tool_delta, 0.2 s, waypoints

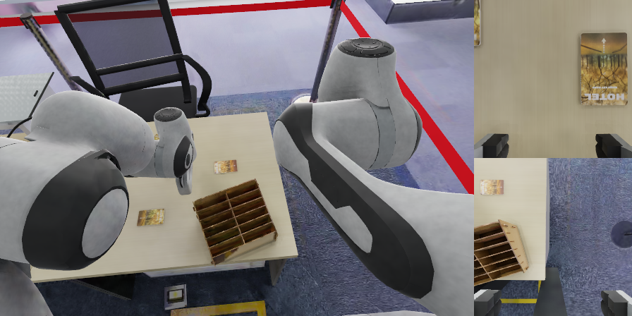R 166 468 317, 2 100 1, 100 -2 9, 78. L -191 722 461, 0 100 -2, -8 2 100, 68. Camera 777, -3 81 59, 100 4 0

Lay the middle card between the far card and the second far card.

L534475496498499500499
